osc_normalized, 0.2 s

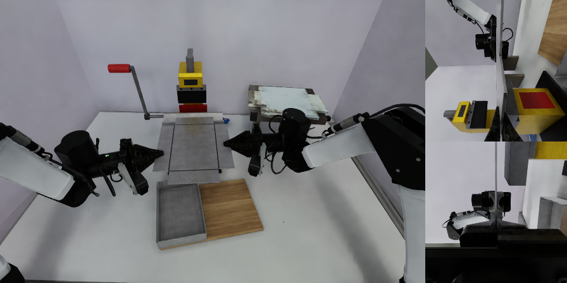R 363 -37 184, -8 100 0, 0 0 -100, 2. L 320 149 183, 31 -95 0, 1 0 -100, 2. Camera -85 3 589, 75 0 -66, 1 -100 1

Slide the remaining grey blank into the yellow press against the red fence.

[0.166, 0.024, -0.026, 0.003, -0.001, 0.013, 1.00, 0.164, 0.023, -0.023, 0.005, 0.002, -0.001, 1.00]
